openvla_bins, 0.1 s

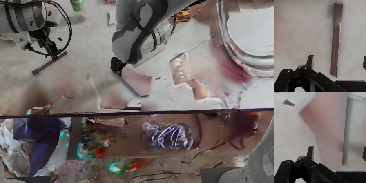R -34 -86 969, -5 53 84, -76 52 -38, 88. L -357 -155 1010, -2 54 84, -69 -62 38, 88. Camera 833, 3 -54 -84

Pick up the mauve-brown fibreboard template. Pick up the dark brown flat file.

128 128 129 128 128 128 255 128 128 128 128 128 128 255
